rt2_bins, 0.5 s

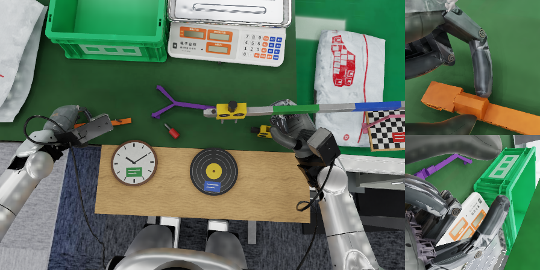R 395 -155 250, -7 98 17, 100 8 -4, 33, tips 69 134 110, 68 147 132, 26 100 80, 22 99 84, 8 124 87. L 394 307 11, 9 -33 -94, -97 -25 0, 14, tips 37 -137 104, 22 -133 144, -11 -109 87, -17 -112 85, -26 -133 88. Camera 209 -22 908, 20 2 -98, 9 -100 0

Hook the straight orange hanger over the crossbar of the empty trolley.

0 128 128 128 128 128 128 162 128 128 128 128 128 128 128 128 128 128 128 128 128 128 128 128 128 155 128 128 128 255 128 128 128 128 128 128 128 128 128 128 128 128 128 128 128
